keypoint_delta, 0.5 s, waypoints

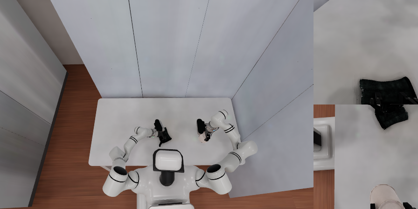R 339 1202 407, -1 100 1, -3 -1 100, 54. L 47 1368 469, 51 84 21, 38 0 -92, 42. Camera 1398, -1 88 48, 100 1 0

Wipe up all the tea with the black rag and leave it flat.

R500500500499500510500501489 L597501477495504494493504503
